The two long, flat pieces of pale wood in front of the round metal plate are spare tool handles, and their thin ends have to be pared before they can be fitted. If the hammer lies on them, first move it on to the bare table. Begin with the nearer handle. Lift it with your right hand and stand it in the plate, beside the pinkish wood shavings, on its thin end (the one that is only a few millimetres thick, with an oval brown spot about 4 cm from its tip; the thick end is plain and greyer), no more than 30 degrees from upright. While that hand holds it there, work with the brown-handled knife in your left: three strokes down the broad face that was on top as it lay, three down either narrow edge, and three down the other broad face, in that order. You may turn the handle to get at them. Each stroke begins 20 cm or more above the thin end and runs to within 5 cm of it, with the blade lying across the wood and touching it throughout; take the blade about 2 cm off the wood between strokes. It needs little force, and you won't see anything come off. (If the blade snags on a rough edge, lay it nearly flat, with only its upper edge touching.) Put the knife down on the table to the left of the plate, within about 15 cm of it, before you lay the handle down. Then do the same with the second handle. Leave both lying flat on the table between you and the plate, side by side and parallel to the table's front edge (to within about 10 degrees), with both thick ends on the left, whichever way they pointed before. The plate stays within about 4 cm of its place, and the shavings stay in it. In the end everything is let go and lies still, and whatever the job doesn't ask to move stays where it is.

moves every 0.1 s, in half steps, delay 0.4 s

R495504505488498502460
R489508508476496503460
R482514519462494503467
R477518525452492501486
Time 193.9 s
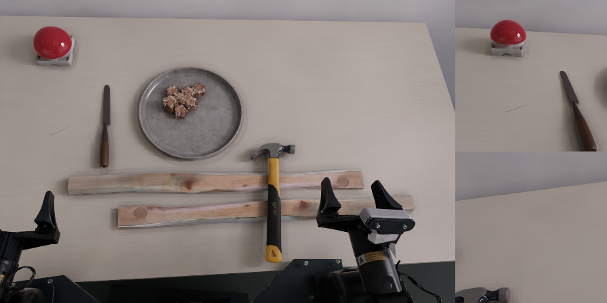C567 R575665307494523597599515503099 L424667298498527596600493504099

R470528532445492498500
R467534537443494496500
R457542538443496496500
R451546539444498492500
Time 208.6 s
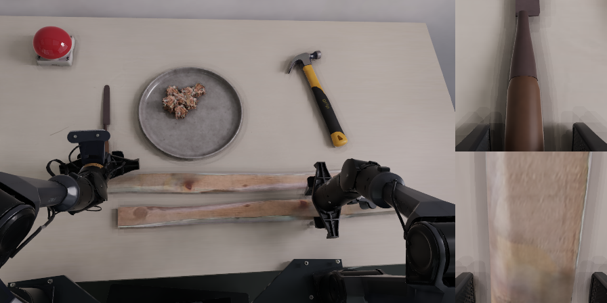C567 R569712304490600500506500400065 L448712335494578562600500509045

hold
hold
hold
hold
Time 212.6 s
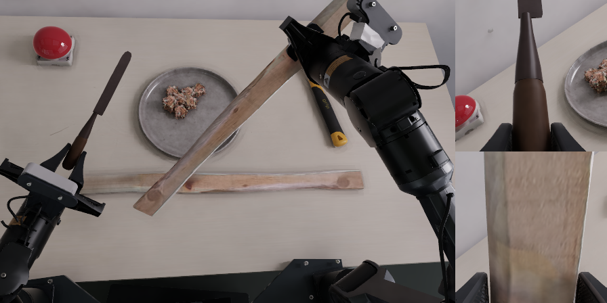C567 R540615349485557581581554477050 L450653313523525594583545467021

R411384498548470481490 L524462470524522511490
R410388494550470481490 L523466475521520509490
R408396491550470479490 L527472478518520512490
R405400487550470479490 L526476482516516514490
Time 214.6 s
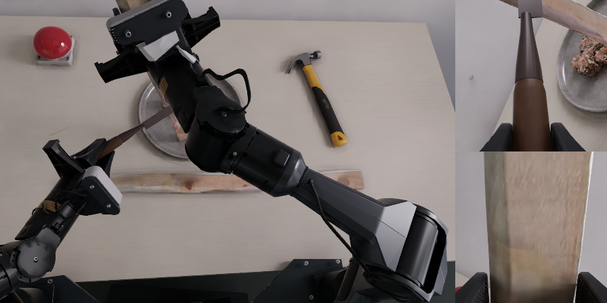C567 R478601347452514587586488550050 L462660319531534589542579455021

R508454487509496507490 L506494501
R505464489507498505490 L504496501
R501478494505498503490
R499488496
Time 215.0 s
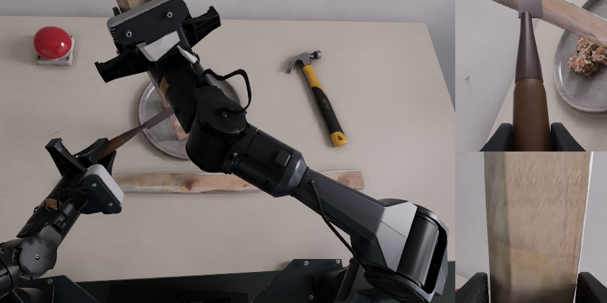C567 R479599346451513587586488550050 L462660319531534589542579455021

hold
hold
hold
hold
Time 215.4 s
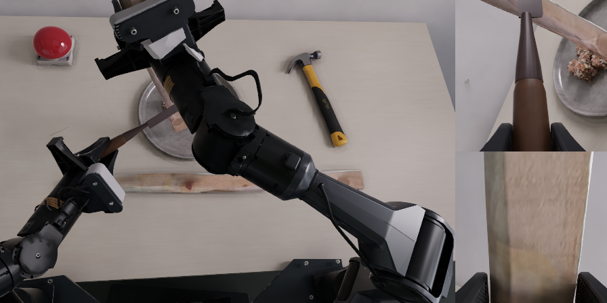C567 R479595345450509586585488551050 L463659319532534588543578454021

hold
hold
R500514500
R500528500
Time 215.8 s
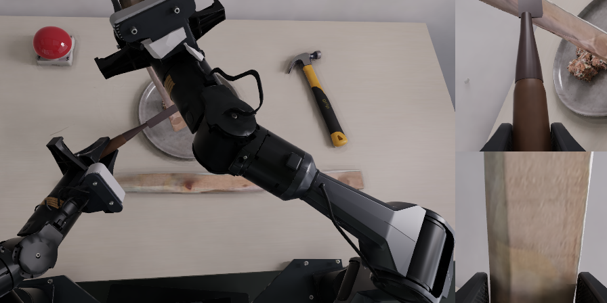C567 R479594345450508586585488551049 L463659319532534588543578454021

R500536500
R500540500
R496542503498502498490
R494544503495502497490
R493540505495502495490
R493544507493502493490
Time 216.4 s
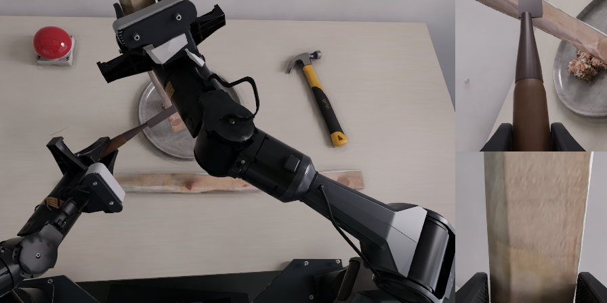C567 R480598345450508586586489551049 L463659319532534588543578454021

R493546509493502493490
R491550509493502491490
R491550509493502491490
R491550509493502491490
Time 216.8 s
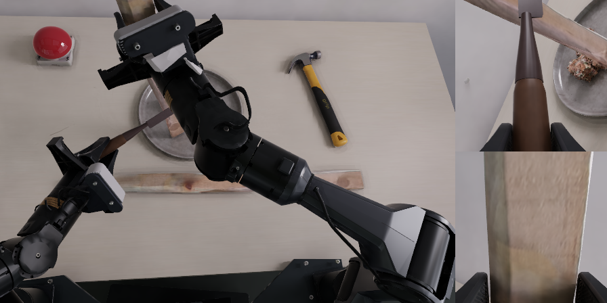C567 R479601345450508586586490551049 L463659319532534588543578454021

R493550509493502491490
R493548509493502491490
R491550509493502491490
R493548507493502491490
R493544507493502493490
R493544507493502493490
R495544509493502493490
R495542509493502493490
R495542509493504493490 L497500505
R497542508493504493490 L493500509
R497542508493504493490 L493498509498500502490
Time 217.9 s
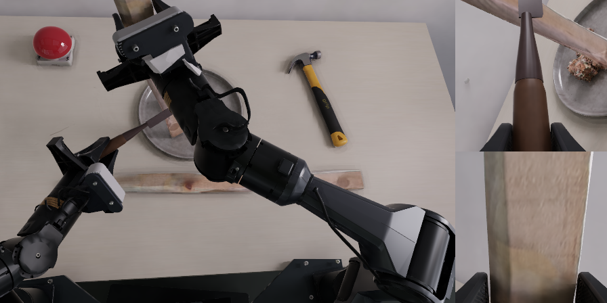C567 R479601344449508586585489551049 L463659319532534588543578454021

R495540509493502493490 L493498511
R495540507493502493490 L492498513
R495540509493502493490 L491500511498498502490
R497540508493504493490 L493500511
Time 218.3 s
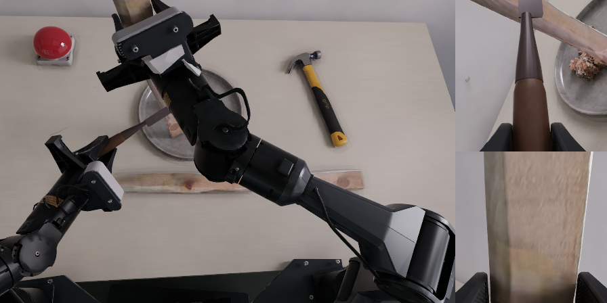C567 R478601344449508586585489552049 L462659321531535588543578454021

R497540508493504493490 L493500511
R497540508493504493490 L491502511
R495540507493502493490 L493500511
R495540509493502493490 L493500511
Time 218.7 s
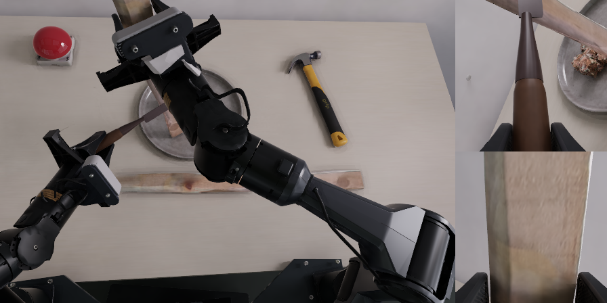C567 R478601344449508586585489552049 L460659323530536588542578454021

R495540509493502495490 L494498513
R495540509493502495490 L496498513
R497540508493504493490 L496498513
R497540508493504493490 L494498513
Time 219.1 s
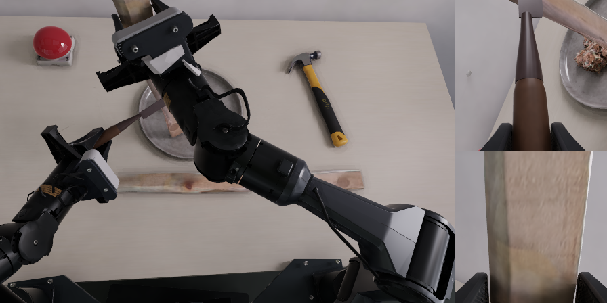C567 R478601344449508586585489552049 L459660324530536588542578454021

R497540508493504493490 L494498513
R495540509491502493490 L494498513
R495540509493502493490 L494498513
R495540509493502493490 L492498513
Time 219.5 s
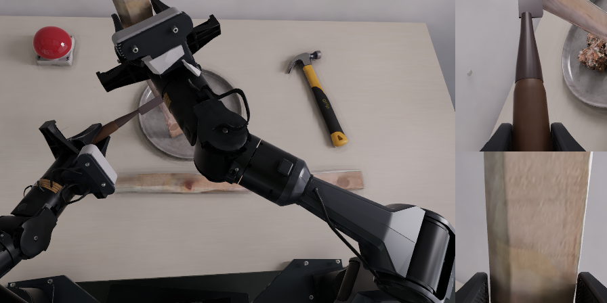C567 R478601344449508586585489552049 L458660326530536588542578454021

R497540508493504493490 L500500500500500500490
R497540508491504493490 L500500500
R497540508491504493490
R495540509493502493490
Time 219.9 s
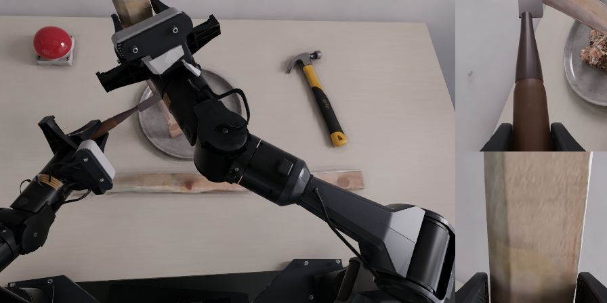C567 R478601344449508586585489552049 L457660328531537588540579453021

R495540509493502493490 L500508502498500500490
R497540508493504493490 L501520504
R497540508491504493490 L503548506493500507490
R497540508491504495490 L503572508491500511490
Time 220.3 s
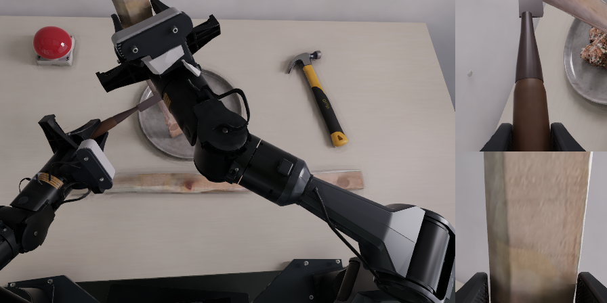C567 R478601344449508586585489552049 L457660328530537588540579453021

R495540509493502493490 L503600508488500516490
R497540508493504493490 L503616508486500518490
R497540508491504493490 L506620511487500520490
R497540508491504495490 L508618513489500520490
R495540509493502493490 L508614513489500520490
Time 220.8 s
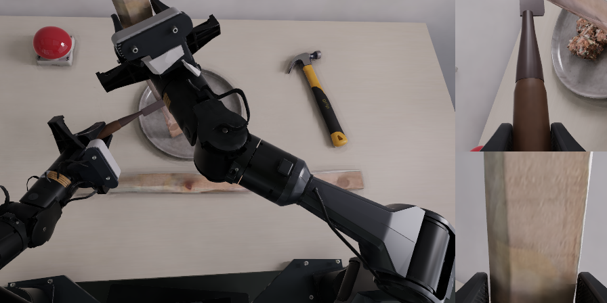C567 R478601344449508586585489552049 L458670330528544585535578448021

R497540508493504493490 L508608511488500518490
R497540508491504493490 L510584511492500515490
R497540508491504495490 L510560513497500510490
R497540508493504493490 L507532509501500508490
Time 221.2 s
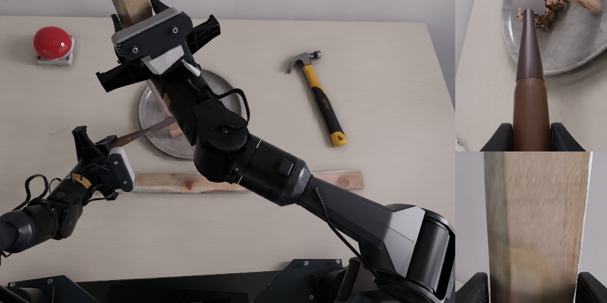C567 R478601344449508586585489552049 L459692332523556580527575440021

R495540509493502493490 L503518508
R497540508493504493490 L513486478506500499490
R495540509491504495490 L521466449506500497490
R497540508491504495490 L515468451
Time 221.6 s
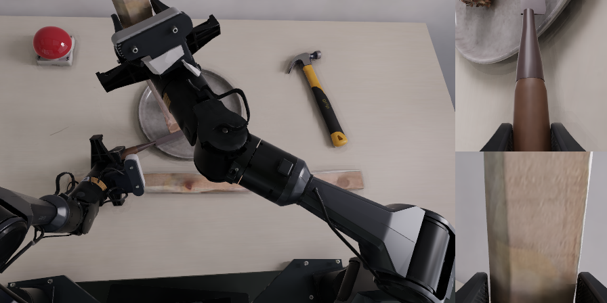C567 R478601344449508586585489552049 L460705333519562576521573435021

R497540508493504493490 L502480469
R497540508493504493490 L494494485
R497540508493504493490 L492498489
R497540508493502493490 L493496491
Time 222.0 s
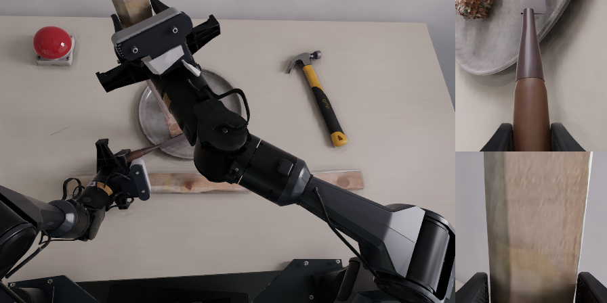C567 R478601344449508586585489552049 L465702329521559578522575438021

R497540508493504493490 L495496491
R497540508491504493490 L495498493
R497540508491504493490 L497500494
R497540508493504493490
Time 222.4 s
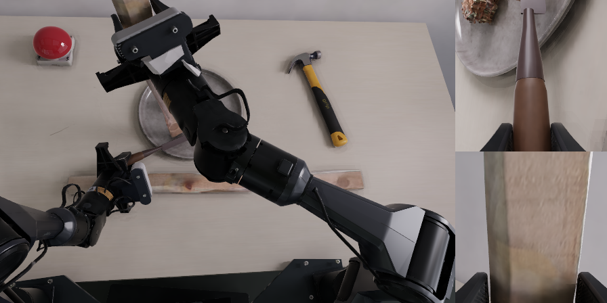C567 R478601344449508586585489552049 L464701328520559578523575438021

R497540508493504493490
R497540508493504493490
R497540508491504495490
R497540508491504495490 L498436484511494490490
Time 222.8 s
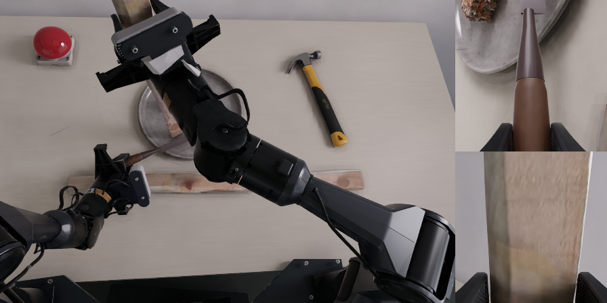C567 R478601344449508585585489552049 L463701327519559578522575438021

R497540508491504493490 L493374467518488481490
R497540508493504493490 L487320463526488470490
R497540508493504493490 L479300469527492464490
R497540508493504493490 L475342493520496471490
R497540508491504493490 L474386518515500478490
R497540508491504495490 L476440542509502489490
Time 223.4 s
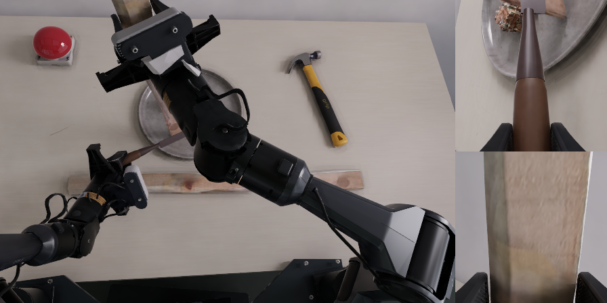C567 R478601344449508585585489552049 L463683324521549585531579447021

R497540508493504493490 L477470550503502495490
R497540508493504493490 L491496538
R497540508491504493490 L501514524496502503490
R497540508491504495490 L504544518493500507490
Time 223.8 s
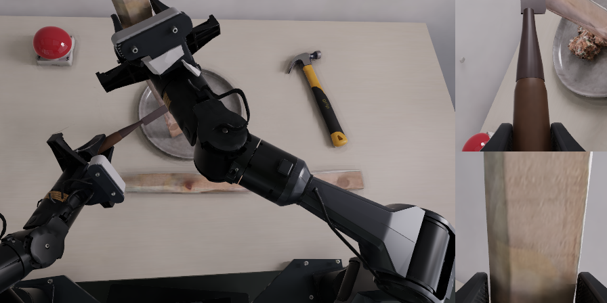C567 R478601344449508585585489552049 L458662325525537590544578456021

R497540508493504493490 L504566518490500514490
R497538508493504493490 L505590520488500518490
R497540508491504493490 L507606519486498518490
R495540509491504495490 L509612521484498518490
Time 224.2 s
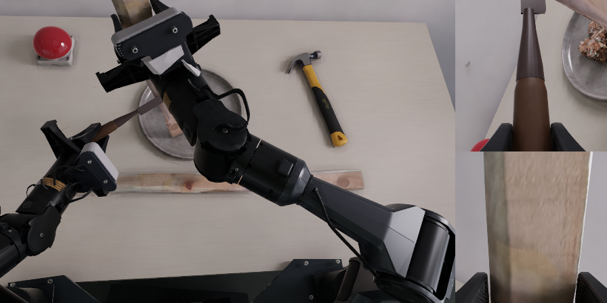C567 R478601344449508585585489552049 L457665328526539588542578453021

R497538508493504493490 L511614523487498520490
R497540508493504493490 L511610523486500518490
R497540508493504493490 L515604524488500518490
R497540508491504495490 L517578524492500513490
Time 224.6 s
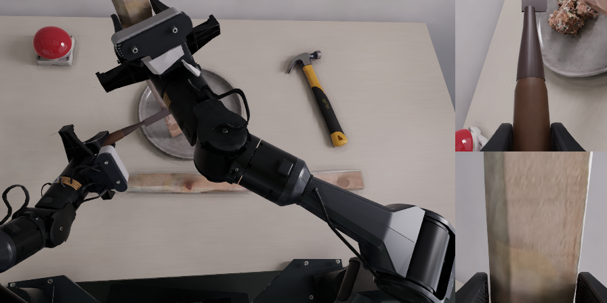C567 R478601344449508585585489552049 L458684330520551583532577445021

R497540508491504495490 L517560522495500509490
R497540508493504493490 L513536518
R497540508493504493490 L510522515
R497540508493504493490 L518490487505498495490
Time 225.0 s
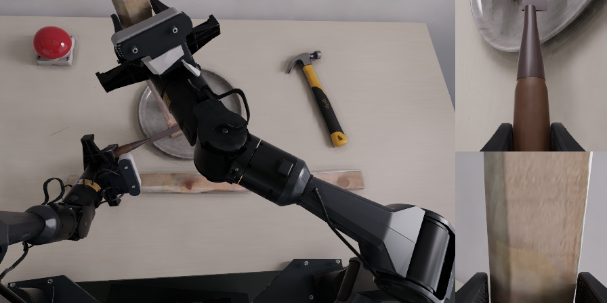C567 R478601344449508585585489552049 L458700332514560578523575438021

R497540508491504493490 L526470458507498493490
R497540508493504493490 L519412445514492486490
R497540508493504495490 L504360445522484481490
R497540508493504493490 L490320459528486470490
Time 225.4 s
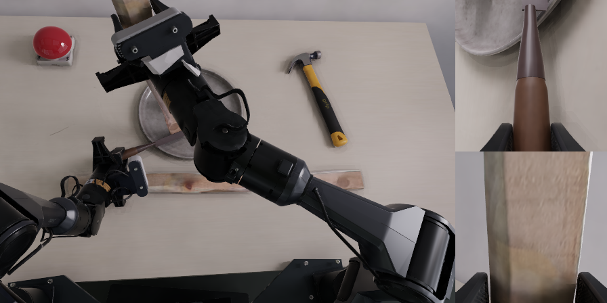C567 R478601344449508585585489552049 L460704332514561578521575438021

R497540508491504493490 L481306468527490462490
R497540508491504493490 L473348496522496467490
R497540508493504493490 L473390520515500476490
R497540508493504493490 L476442542508502487490
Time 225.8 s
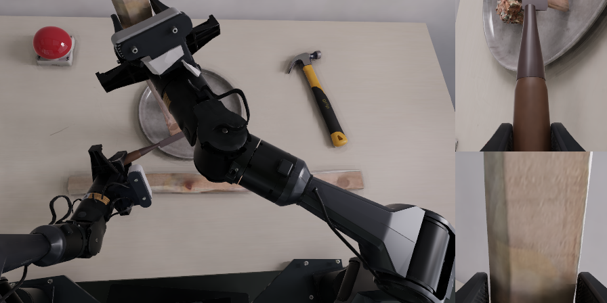C567 R478601344449508585585489552049 L464683324516549586533579449021

R497540508493504493490 L481470551505502495490
R497540508491504495490 L493496537502504500490
R497540508491504495490 L503512524499504504490
R497540508491504493490 L505540520493500509490
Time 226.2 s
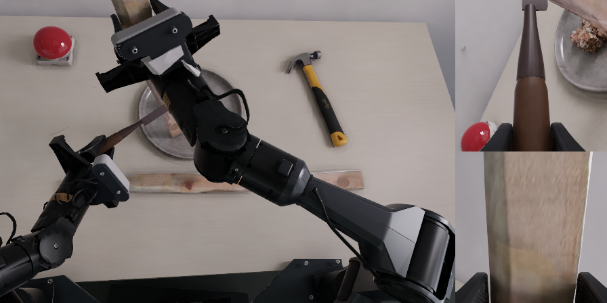C567 R478601344449508585585489552049 L457663326520538590547577457021

R497540508493504493490 L504564518490498514490
R497540508493504493490 L505586520486498518490
R497540508493504493490 L505600520487498520490
R497540508491504493490 L507610519485498522490
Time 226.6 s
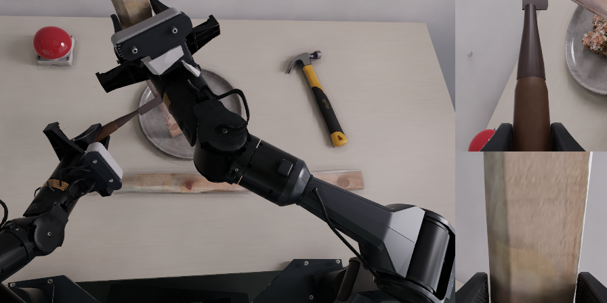C567 R478601344449508585585489552049 L457666328521540589544578455021

R497540508491504495490 L507612521485498522490
R497540508491504493490 L511608521487500522490
R497538508493504493490 L515600524489500520490
R497538508493504493490 L519576524492500515490
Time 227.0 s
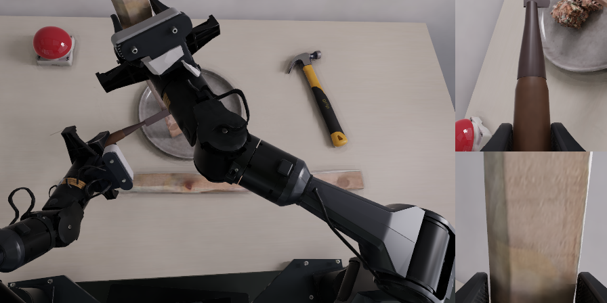C567 R478601344449508585585489552049 L458682330515550585534578448021

R497540508493504493490 L517558522495500511490
R497540508493504493490 L515536518499500506490
R497540508491504495490 L508522515
R497540508491504495490 L518494485504500497490
